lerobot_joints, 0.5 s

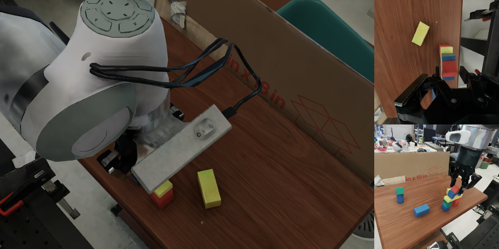R joints 9 13 -5 -142 2 155 -89, 476 26 116, 0 0 -100, -100 -2 0, 48. Camera 328 -243 792, 31 36 -88, 75 -66 0
{"j1.pos": 8.6, "j2.pos": 13.4, "j3.pos": -5.3, "j4.pos": -141.5, "j5.pos": 1.5, "j6.pos": 155.1, "j7.pos": -88.7, "grip.pos": 55}

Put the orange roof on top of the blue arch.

{"j1.pos": 8.8, "j2.pos": 2.2, "j3.pos": -5.7, "j4.pos": -142.7, "j5.pos": -0.3, "j6.pos": 145.3, "j7.pos": -87.6, "grip.pos": 100}
